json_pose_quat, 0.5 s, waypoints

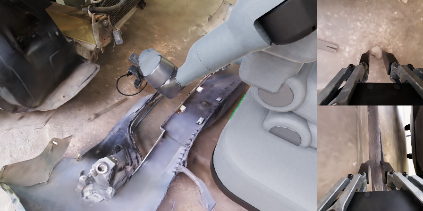R 415 -263 47, 82 34 -46, 50 -3 86, 23. L 573 1 33, 41 -14 -90, 2 -99 17, 26. Camera -46 689 954, 37 -53 -76, -82 -57 0
{"right": {"position": [0.415, -0.263, 0.047], "rotation": [0.235, 0.551, 0.655, 0.461], "gripper": 0.023}, "left": {"position": [0.573, 0.001, 0.033], "rotation": [0.079, 0.974, 0.029, 0.210], "gripper": 0.026}}

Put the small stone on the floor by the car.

{"right": {"position": [0.415, -0.265, 0.031], "rotation": [0.214, 0.563, 0.663, 0.445], "gripper": 0.000}, "left": {"position": [0.575, 0.003, 0.034], "rotation": [0.077, 0.974, 0.026, 0.212], "gripper": 0.000}}
